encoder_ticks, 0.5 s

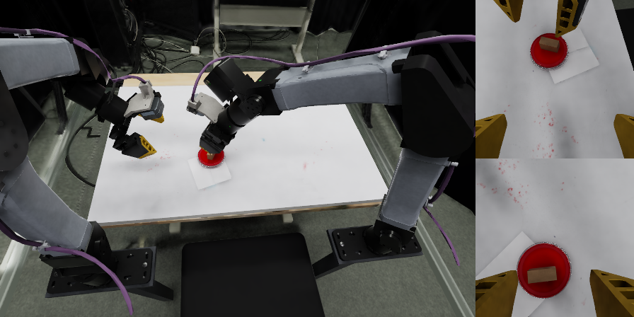R joints 50 110 76 -24 -4 -10, 293 63 90, 28 46 -84, 87 -49 3, 59. L joints 0 98 69 -66 41 98, 279 199 124, -8 -66 -75, -99 12 1, 92. Camera -110 62 583, 55 -10 -83, -11 -99 5
2621,3297,2918,1771,2001,1936,59,2045,3163,2829,1293,2517,3165,92

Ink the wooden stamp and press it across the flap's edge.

2624,3313,2913,1733,1967,1910,60,2043,3155,2834,1279,2520,3166,93
